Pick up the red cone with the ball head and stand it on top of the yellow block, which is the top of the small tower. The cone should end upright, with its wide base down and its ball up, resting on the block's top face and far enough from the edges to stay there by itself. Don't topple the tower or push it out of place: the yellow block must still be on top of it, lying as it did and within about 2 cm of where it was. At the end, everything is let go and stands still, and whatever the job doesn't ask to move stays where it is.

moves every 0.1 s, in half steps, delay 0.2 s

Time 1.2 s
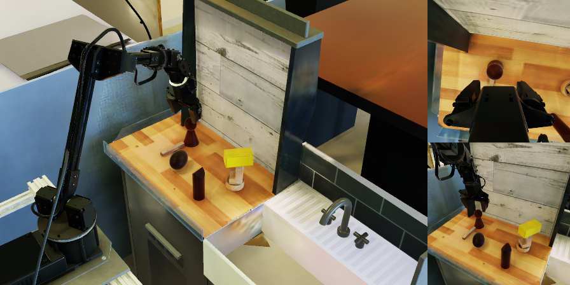C537 R483687517516597517425501567056

R496498510
R494500507
R498498505
hold
hold
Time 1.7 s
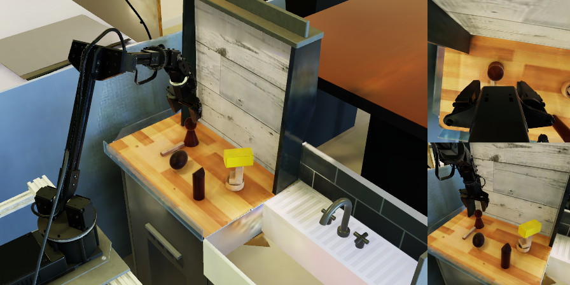C537 R483687518516597518425500566056

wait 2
R501510504
R503520507
R507534508
R511544511
R507542508
R506536504
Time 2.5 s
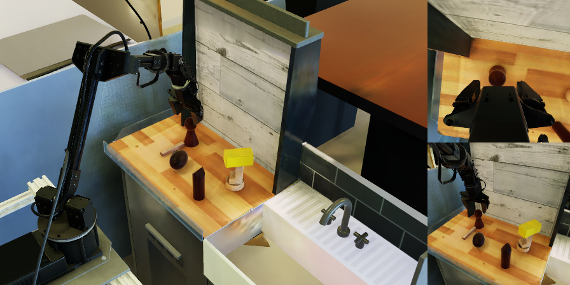C537 R484693521516597519425500566056

R503526501
R503516501
R504508499
hold
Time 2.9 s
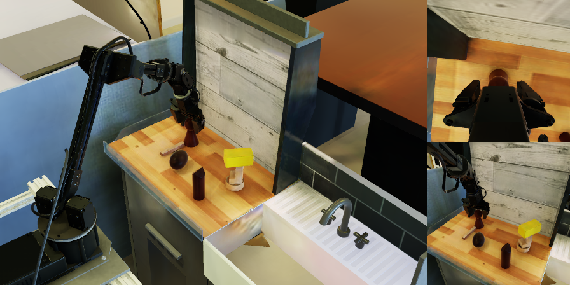C537 R484698521516597518425500566056

hold
hold
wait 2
R503498501502498499463
R500500500500498500463
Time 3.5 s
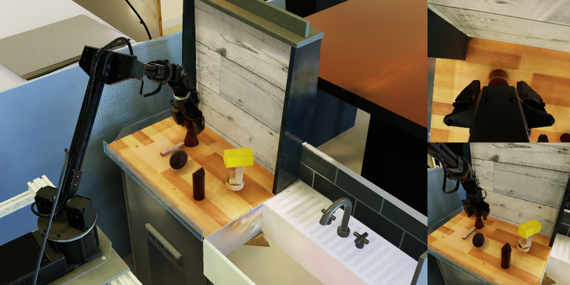C537 R484698521516597519424500565049

R500498500500500500478
R500500500500500500490
R502500499500500500490
R499500498500500500490
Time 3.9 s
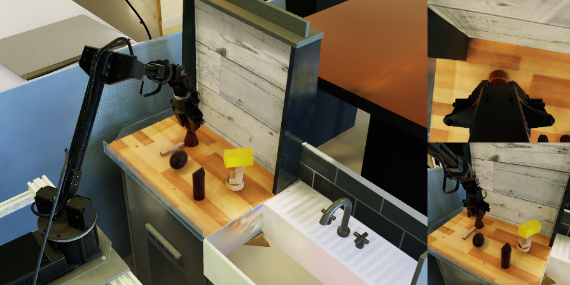C537 R484698522516597519424500565030

R500490500
R500480500
R501460497
R502442495
R516418481
R523410467
R538416446
R546430432
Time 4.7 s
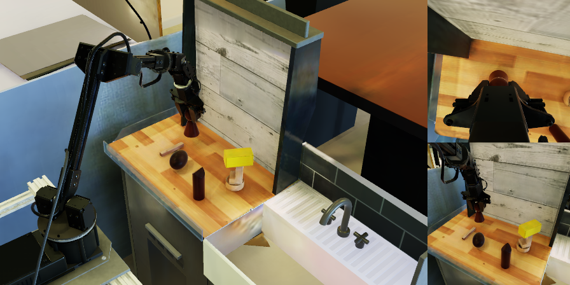C537 R486684519516597520423500564030

R551446419
R554450416
R555458413500506500490
R555460413
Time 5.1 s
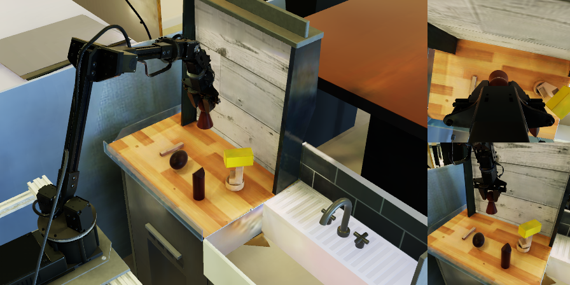C537 R495674505516597520423500563030

R551470413
R549474418
R541484430
R534492441
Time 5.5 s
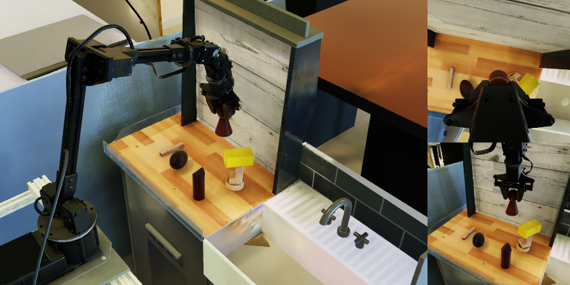C537 R506668490517596520423500564030

R521500457
R514502471
R504500488
R498498494
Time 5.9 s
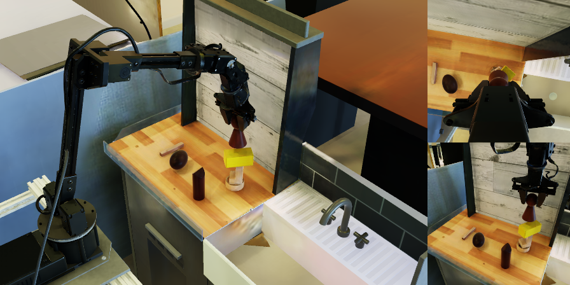C537 R511669481517597519424500565030

R497498497
R497498499
R497496499
R497496499
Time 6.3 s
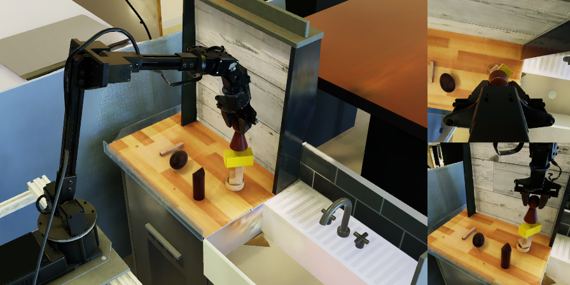C537 R511669480517597519424500565030

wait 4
R502504499
R502510499
R502516499
R504518499
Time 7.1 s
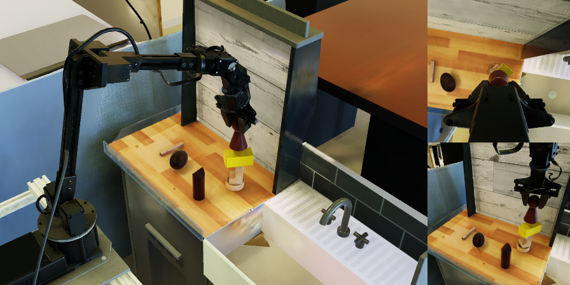C537 R511669480516597519424500565030

R504516499
R504516500
R503520501
R501518502
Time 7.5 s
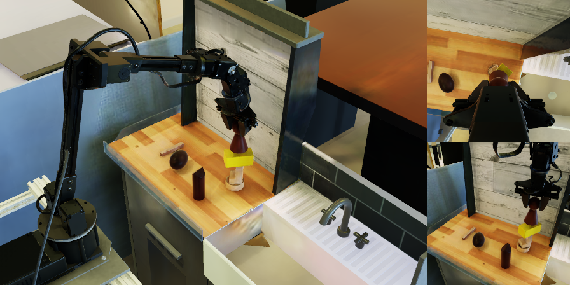C537 R511670480518596520424500565030

R500516500
R501512502
R501510502
R501510502
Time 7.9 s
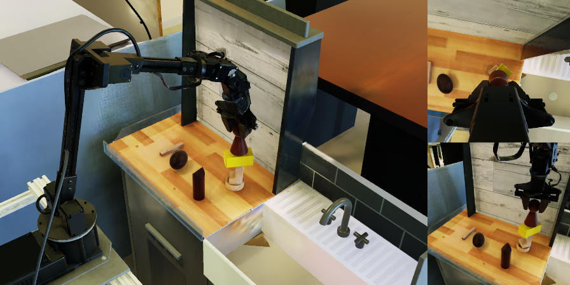C537 R511672479517596520424500565030

R501508502
R501506502
R501504502
hold
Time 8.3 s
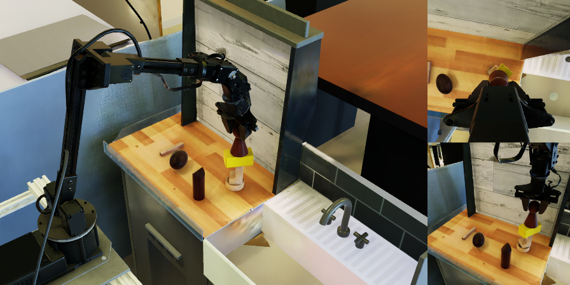C537 R511672480517597520424500565030

hold
R500502500501500502527
R500502500501500502527
R500500500498500501518
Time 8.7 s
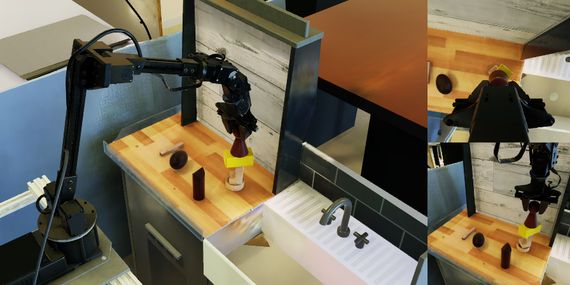C537 R511673480517596520424499565039

hold
hold
hold
hold
